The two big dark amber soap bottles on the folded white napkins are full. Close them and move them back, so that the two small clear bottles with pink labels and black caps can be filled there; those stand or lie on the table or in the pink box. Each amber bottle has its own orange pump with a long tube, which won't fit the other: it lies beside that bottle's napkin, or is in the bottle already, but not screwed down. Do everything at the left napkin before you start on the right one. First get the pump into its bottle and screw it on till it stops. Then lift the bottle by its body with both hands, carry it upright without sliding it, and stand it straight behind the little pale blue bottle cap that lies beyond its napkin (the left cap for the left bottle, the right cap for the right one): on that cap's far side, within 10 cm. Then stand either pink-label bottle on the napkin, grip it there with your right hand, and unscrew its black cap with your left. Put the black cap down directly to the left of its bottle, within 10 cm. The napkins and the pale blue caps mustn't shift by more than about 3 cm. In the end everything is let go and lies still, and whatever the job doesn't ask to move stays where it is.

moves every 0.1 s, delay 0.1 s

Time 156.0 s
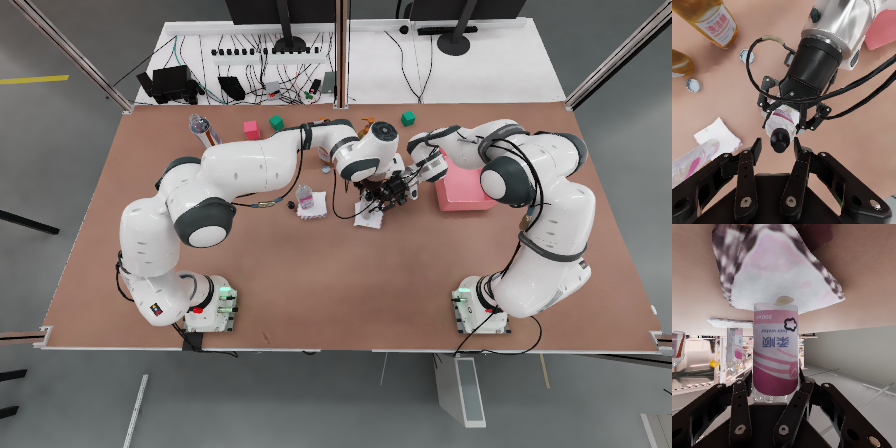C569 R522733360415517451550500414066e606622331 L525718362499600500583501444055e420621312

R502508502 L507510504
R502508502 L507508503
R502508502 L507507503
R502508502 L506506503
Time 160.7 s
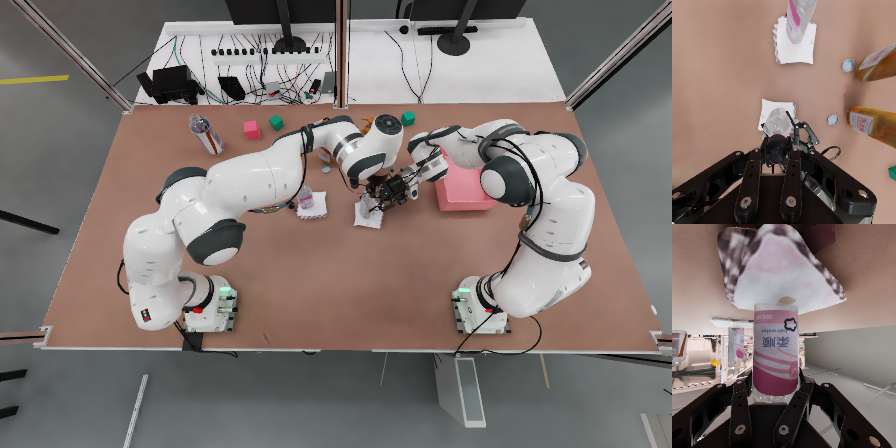C569 R522733361414517451550501413066e606622331 L528710364500600502496498600032e425621303

R502508499 L493503495
R502508499 L494502496
R502508499 L496501496
R502508499 L497499497
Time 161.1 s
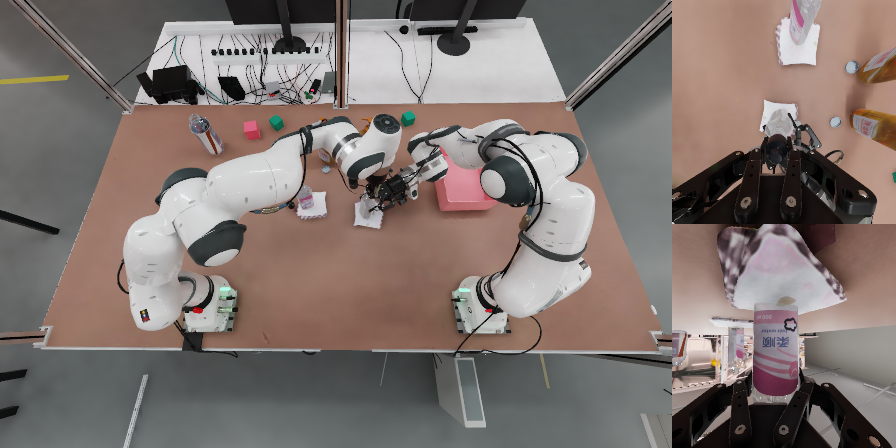C569 R522733361414517451550501413066e606622331 L527711363499600500496500600032e425620303

R502508499 L498498499
R502508499 L499498500
R502508499
R502508499
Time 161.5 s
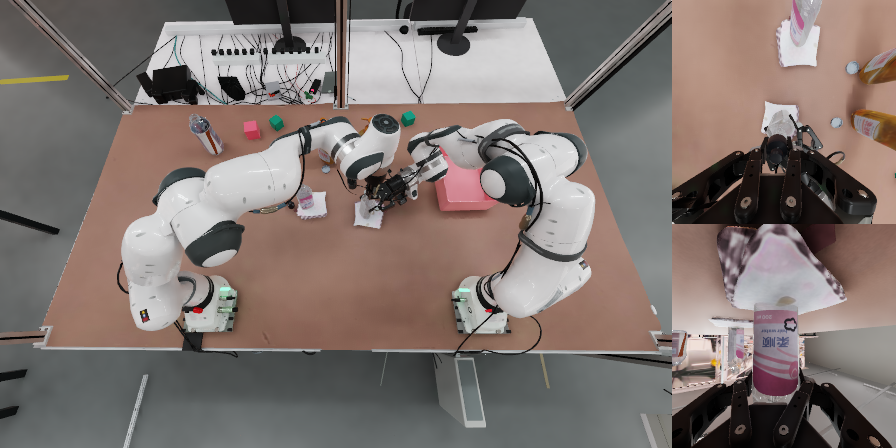C569 R522733361414517451550501413066e606622331 L526711363499600500496500600032e425620302

R502508499 L502501501
R502508499 L502502501
R502508499 L502501501
R502508499 L502501501
R502508499 L502501501
R502508499 L502501501
R502508499 L502501501
R502508499 L501501500
R502508499 L501501500
R502508499
R502508499
R502508499500498499524 L491501500
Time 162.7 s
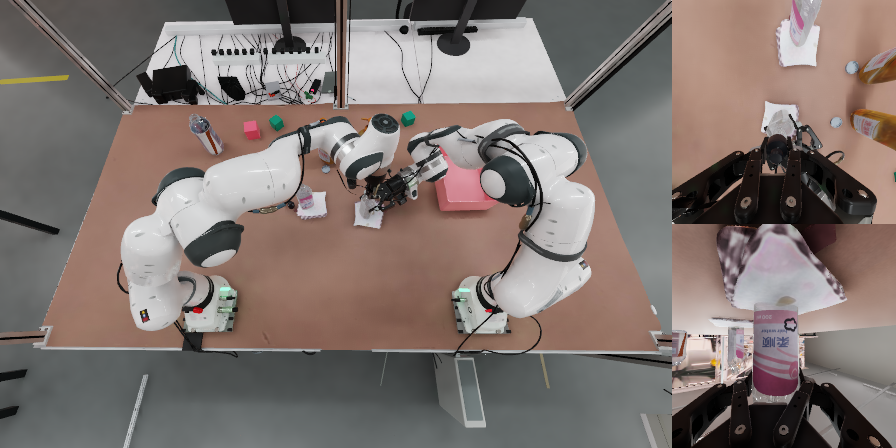C569 R522733361414517451550501413066e606622332 L526711363500600500496500600032e424619302

R502508499500498499524 L482501500
R502508499500498499524 L467503499
R502507499500498499517 L454502499
R502501500500498500505 L454499498
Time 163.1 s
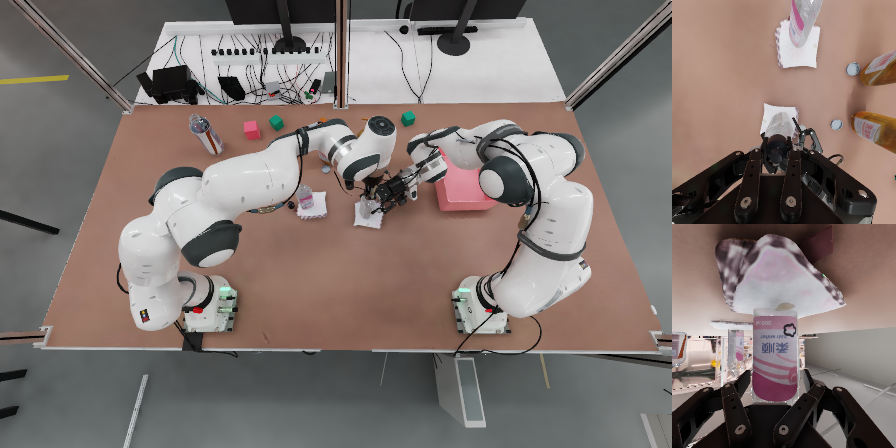C569 R522736361414517451550500413089e606623332 L522713364500600500496500600032e422617302

R509495505 L456508496
R517490509 L461519495
R516489508 L472518495
R525487512 L481527496
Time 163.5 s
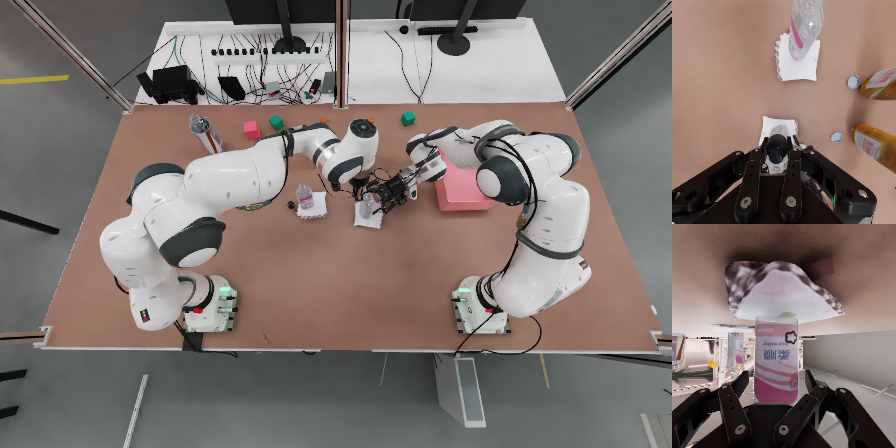C569 R524736363415518450551501414089e606624334 L512718363500600500496500600032e417612300

R531485515 L488532498
R535484517 L493536499
R538483519 L496543500e514512501
R538483519 L500548500e519517503
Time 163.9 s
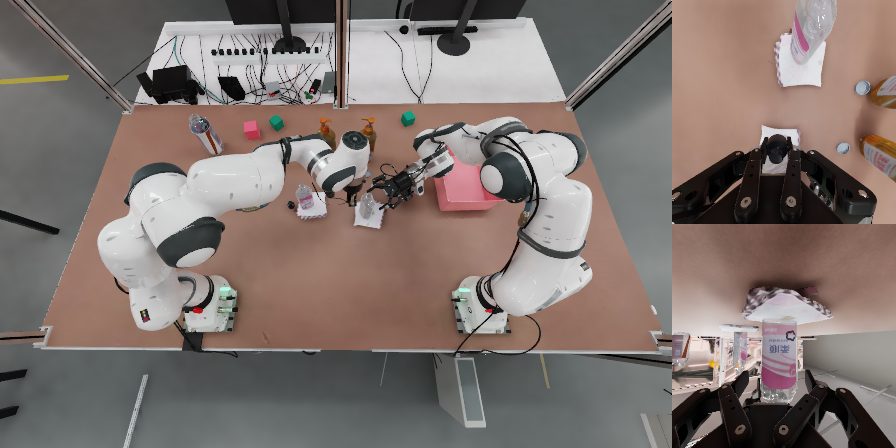C569 R533735368415518450551502414089e610624335 L508728362500600500496500600032e418613300

R537483519 L502550502
R532484516 L503551502
R527485513 L504550502
R520487509497500499500 L503542502
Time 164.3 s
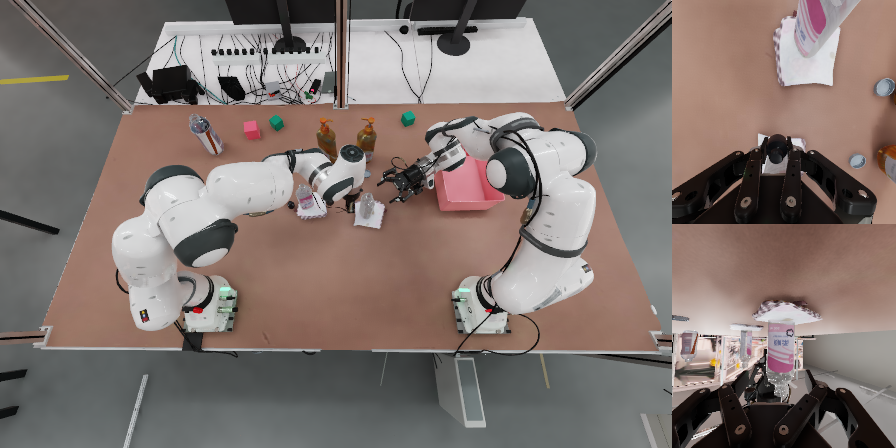C569 R543732374415518451550503414089e614624336 L508745362500600500496500600032e423618302

R512489504497499499500 L504539502
R507491500497499499500 L504538501
R504491498497499499500 L505534501
R503492497497499499500 L506531500
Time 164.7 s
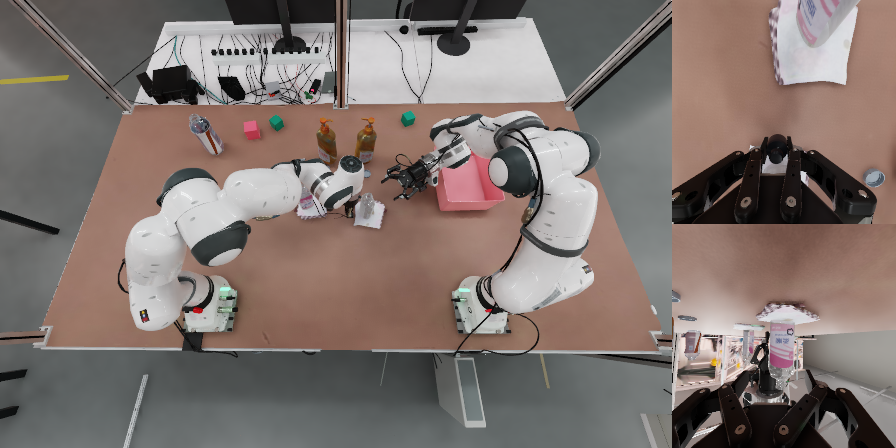C569 R545732375415518451550503414089e615624337 L507756362499600500496500600032e427623303

R503492497496499499500 L506525501
R503492497496499499500 L507519501
R503493499 L507513502
R503494500 L508508502
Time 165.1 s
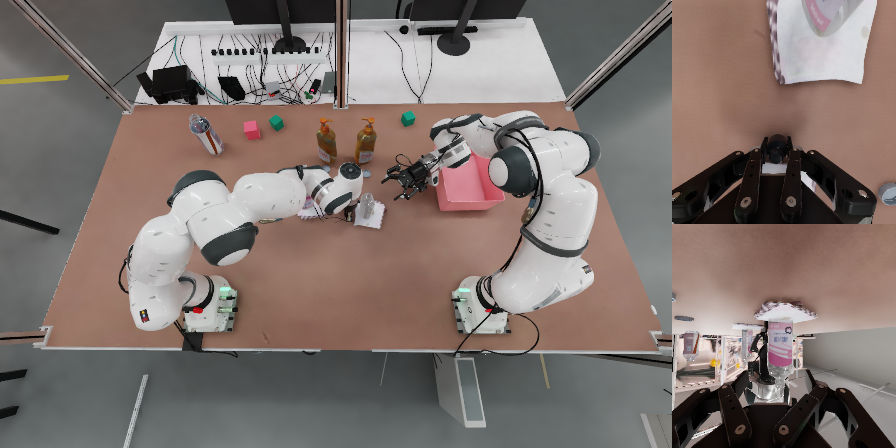C569 R545731375415517450551501414089e615624337 L507761362499600501496499600032e429625304

R502496500 L508505502
R500497499 L508505502
R499498498 L507505502
R499498498 L507505502
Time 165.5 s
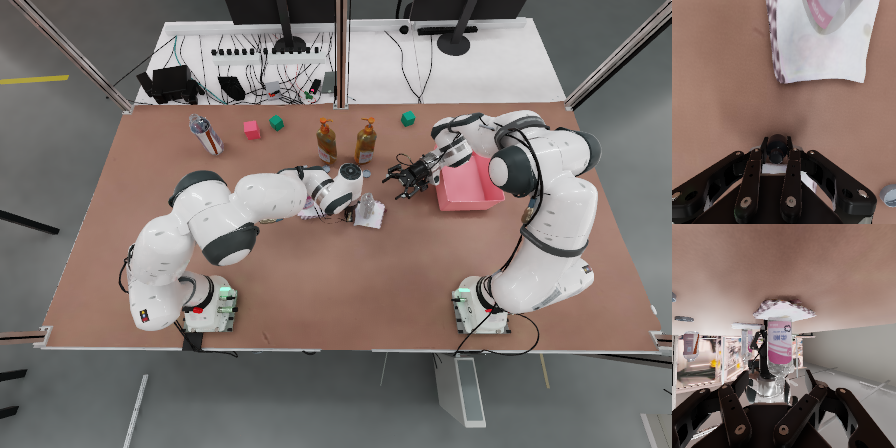C569 R546730375415517449551500414089e615624337 L507761362499600501496499600032e429626304

R499498498 L506505502499501500523
L504505501499500500523
L502505501499500500523
L501504500499500501517
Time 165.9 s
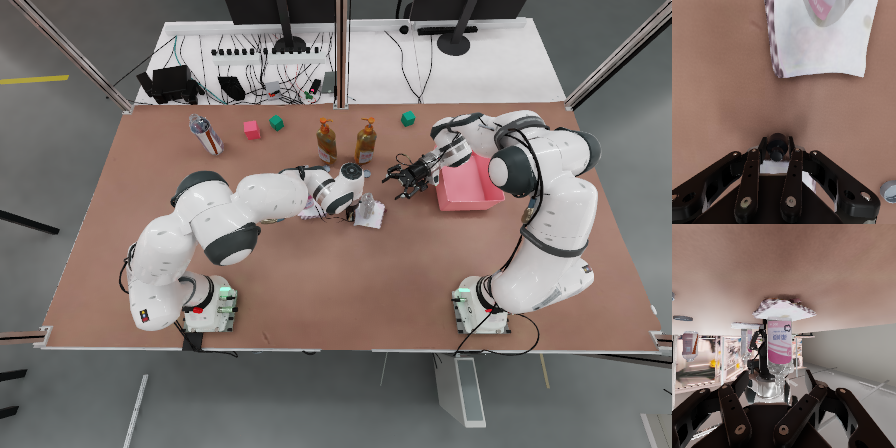C569 R546730375416517449552500414089e615624337 L509762363500600501496499600050e430627305

L500503499
L499502498
R501501499 L499502498
L499502498
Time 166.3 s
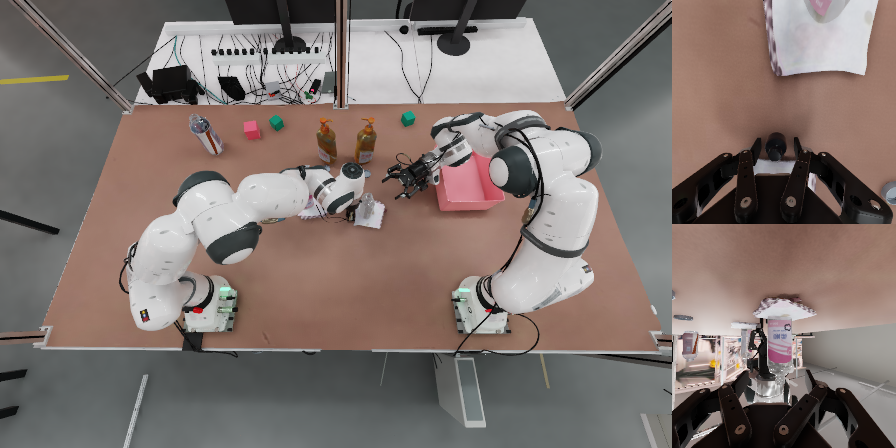C569 R546730375416517449551500414089e615624336 L509762363500600500496500600055e430628305

L499502498
L499502498
L498502498
L498502498
L498502498
L498502498
L498491498
L498479498
L498465498
L499450500
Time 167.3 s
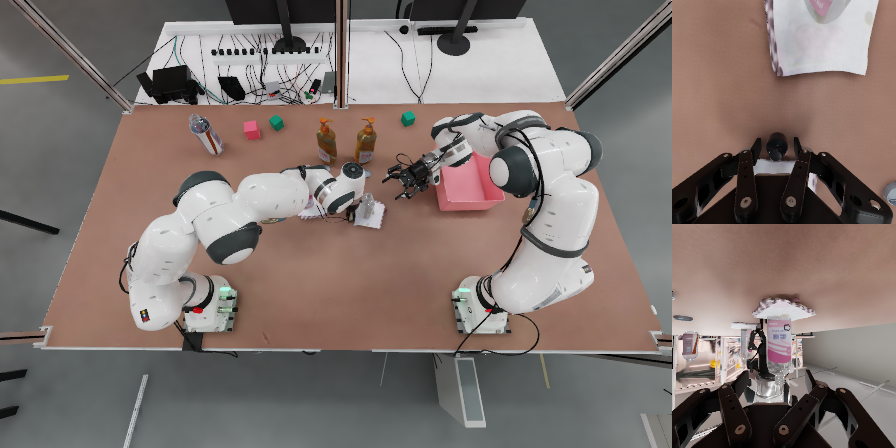C569 R546730375415517449551500414089e615624336 L509761363499600499497501600055e429627305

L497438500
L494444500
L491443501
L489443501
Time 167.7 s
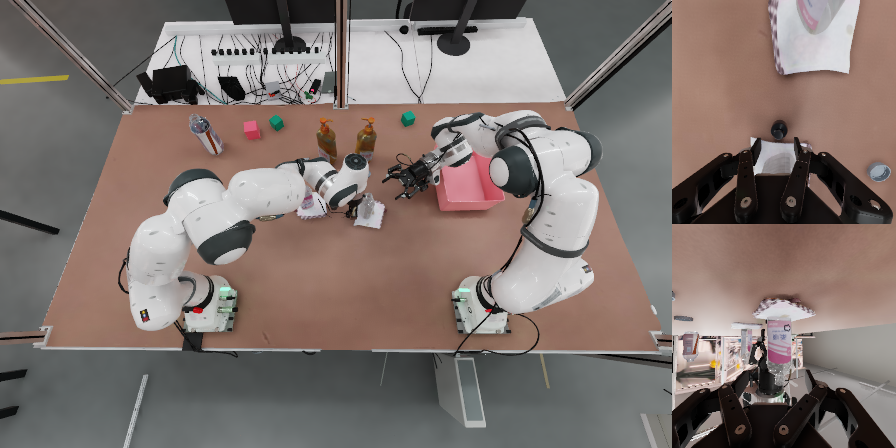C569 R546730375415518449551500414089e615624336 L512749363501600497497503600055e426622304

L488441501503500501500
L488450501503500501500
L488448501503500502500
L487446500504500502500
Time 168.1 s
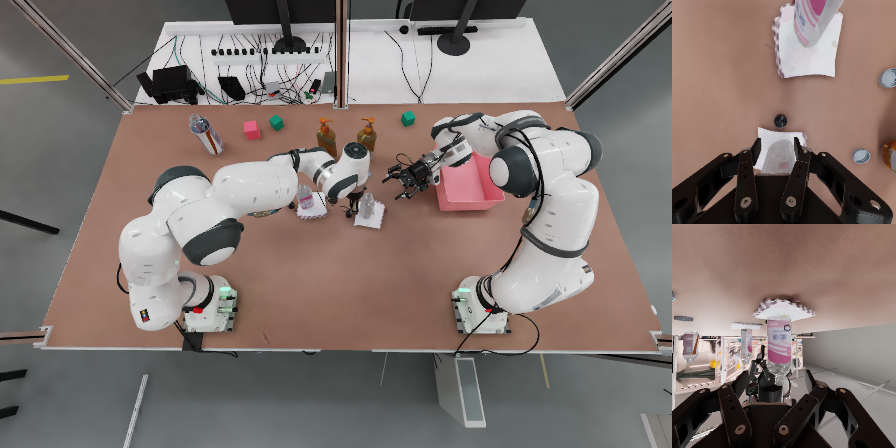C569 R546730375415518449551500414089e615624336 L512737363501600497497504600055e422617302

L488442501504499502500
L488451501504499502500
L488450501504498502500
L488452502504498502500
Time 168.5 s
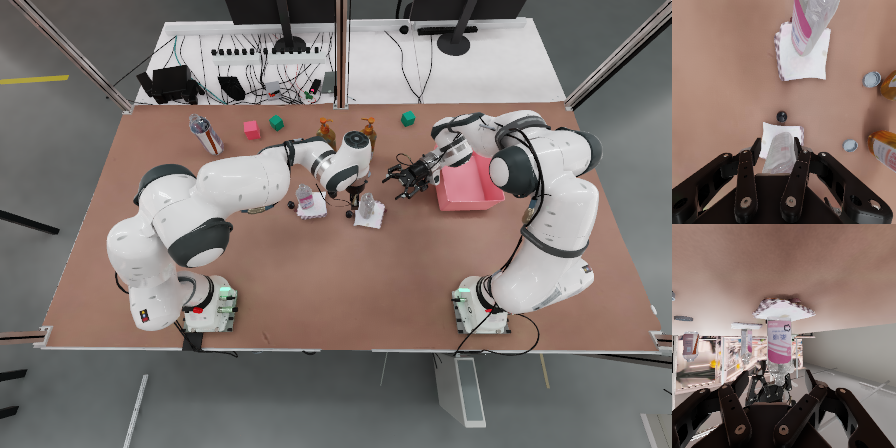C569 R546730375415518449551500414089e615624336 L511725362501600497499503600055e419613301

L489453502504498502500
L489456502504497502500
L489460502504497502500
L488470502504497503500
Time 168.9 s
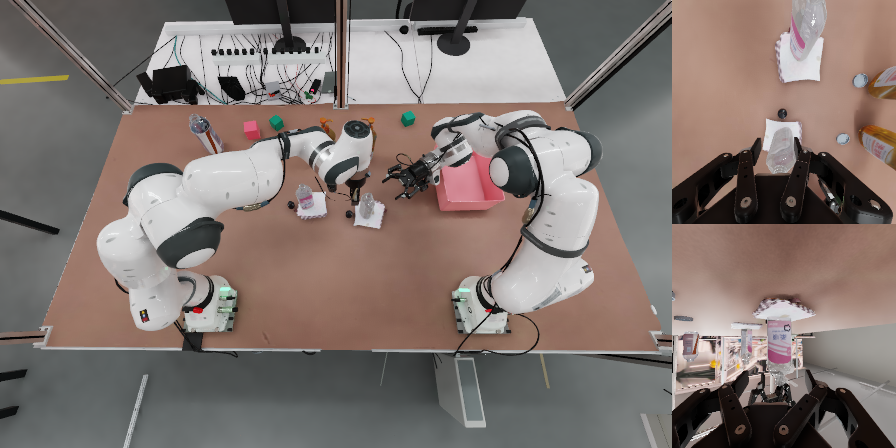C569 R546730375415518449551500414089e615624336 L511716362502600496499504600055e416611300

L488473502504497503500
L489476502504496503500
L489476502504496502500
L489475502504496502500
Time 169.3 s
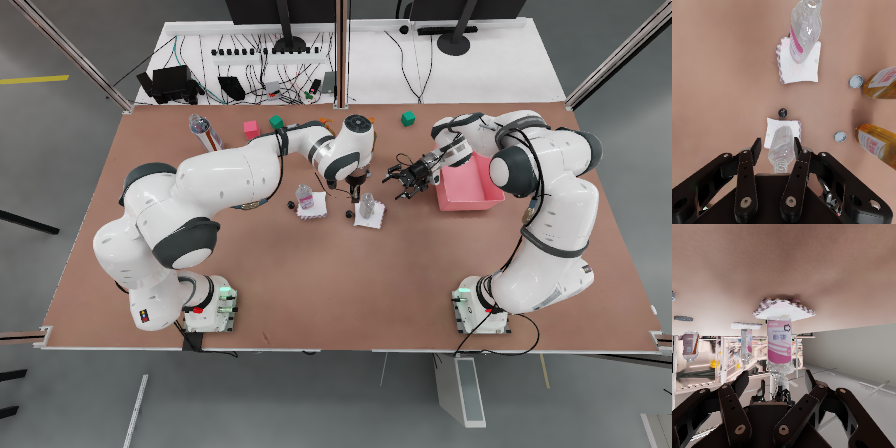C569 R546730375415518449551500414089e615624336 L511713362501600496499504600055e415610299

L488474502504497502500e491489487
L488474502504497502500e491489487
L489475501504497502500
L491478499503497501500
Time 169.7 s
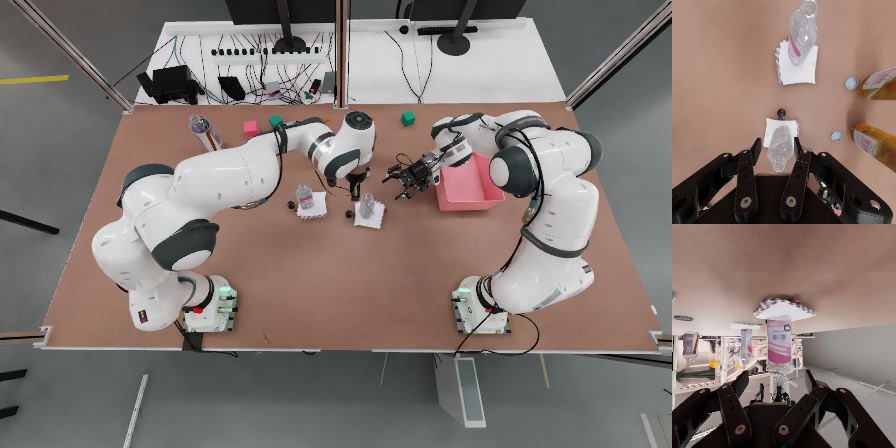C569 R546730375415518449551500414089e615624336 L511710363500600498499502600055e415610298

L491481499502497501500
L490484500502497501500
L490485500502496501500
L490485500502497501500
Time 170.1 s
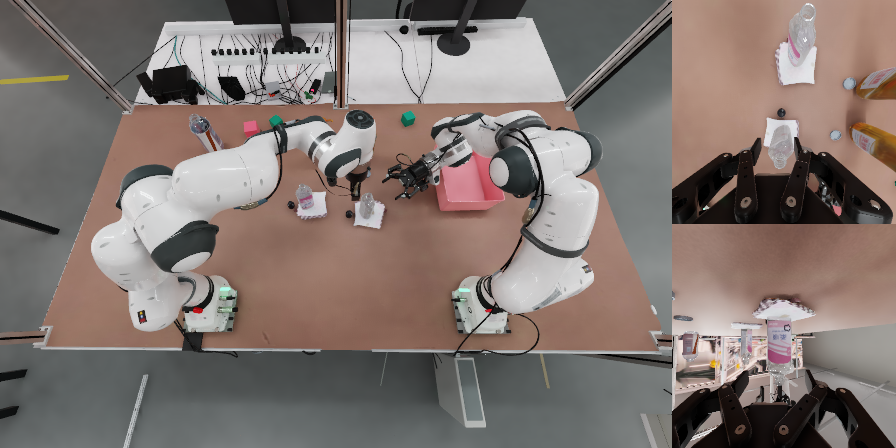C569 R546730375416517449551500414089e615624336 L511709363500600498500502600055e415609297

L490485500502497501500
L491486499502497500500
L493490499502498500500
L493496498
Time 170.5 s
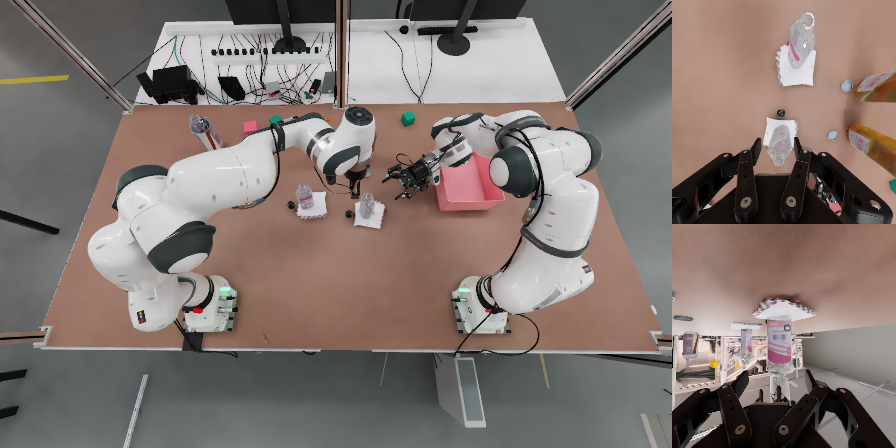C569 R546730375416518449551500414089e615624336 L510705363500600499497501600055e414608297

L494501498
L497504499
L500504501
L502502502
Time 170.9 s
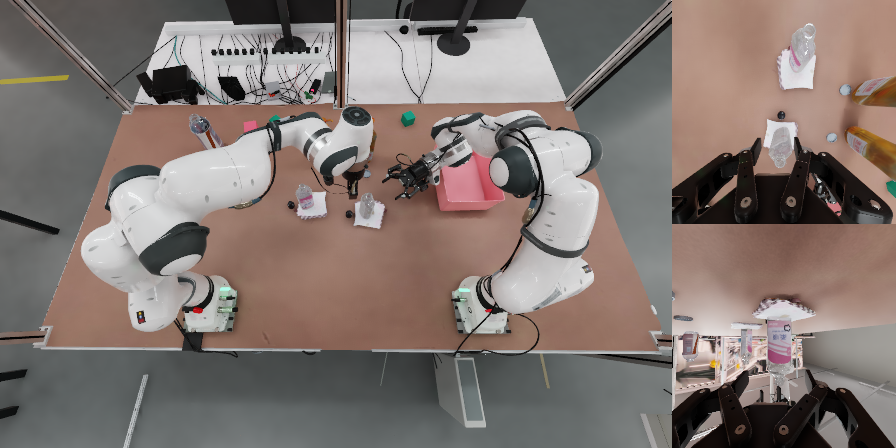C569 R546730375416518449551500414089e615624336 L508705362499600499497501600055e412607296

L503501503
L503500502
L503500502
L502500501
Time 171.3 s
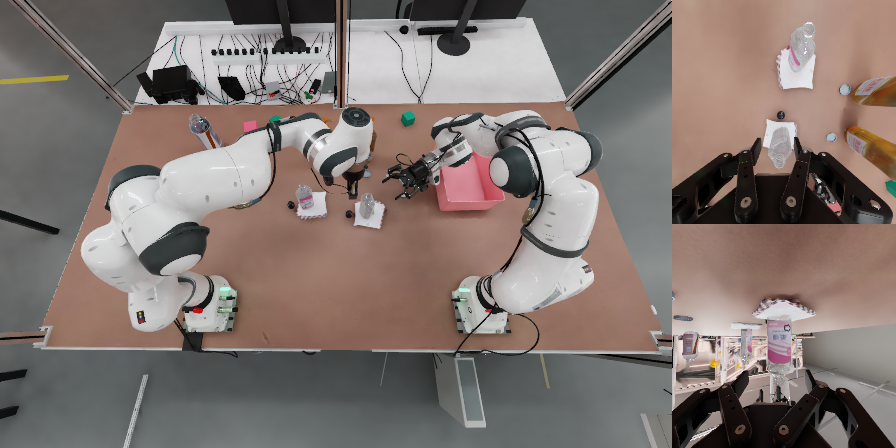C569 R546730375416518449551500414089e615624336 L508705363500600500497500600055e412607296

hold
hold
hold
hold
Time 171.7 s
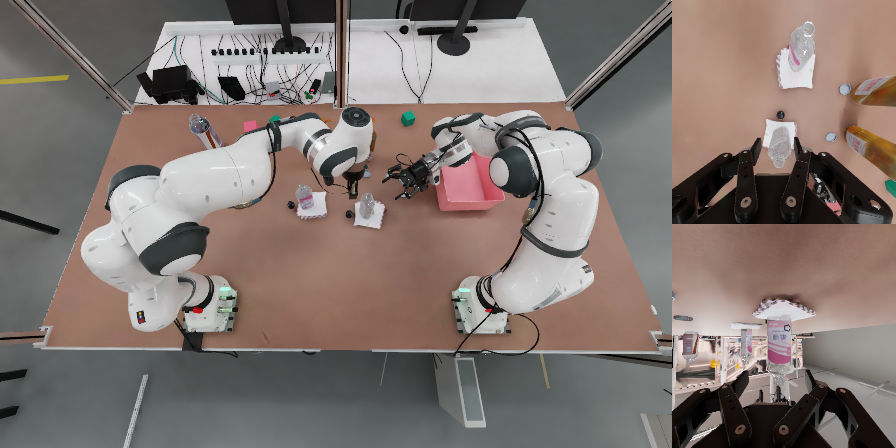C569 R546730375416518449551500414089e615624336 L508705363500600500497500600055e412607296

hold
hold
hold
hold
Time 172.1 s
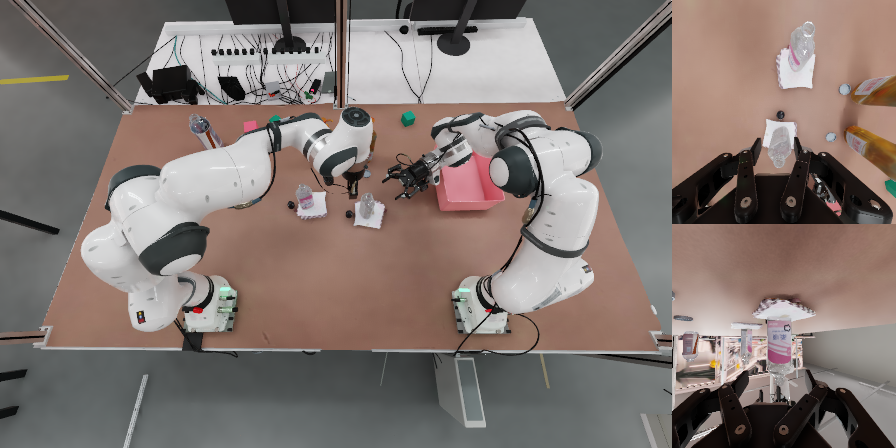C569 R546730375416518449551500414089e615624336 L508705363500600500497500600055e412607296

hold
hold
hold
hold
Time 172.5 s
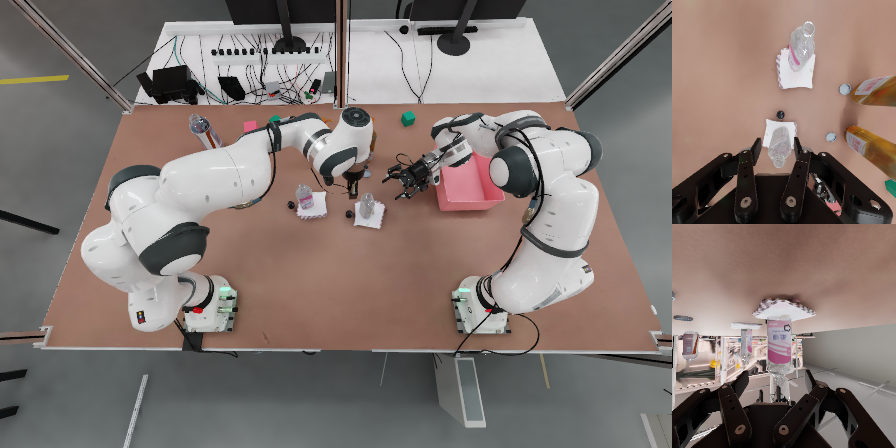C569 R546730375416518449551500414089e615624336 L508705363500600500497500600055e412607296

done
